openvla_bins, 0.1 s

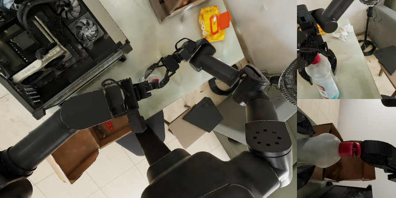R 9 -80 743, -72 69 7, -68 -69 -24, 63. L 30 -62 627, 51 -26 82, -82 13 56, 0. Camera 870, 24 10 -97

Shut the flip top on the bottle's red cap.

128 128 128 128 128 128 107 129 126 128 128 128 128 0
